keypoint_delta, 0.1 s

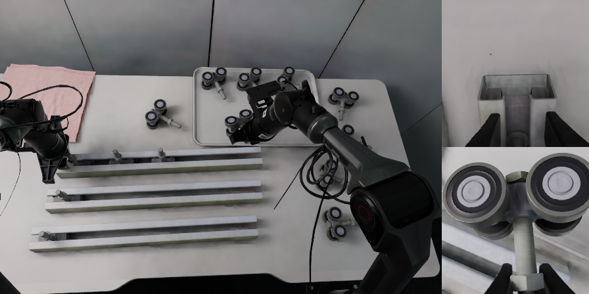R 138 743 377, -22 96 17, 89 12 45, 17. L -325 789 315, 0 100 0, -9 0 100, 30. Camera 843, 8 90 42, 100 -9 0

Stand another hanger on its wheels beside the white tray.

R523485479527506498499502475 L499514497502501499502499490
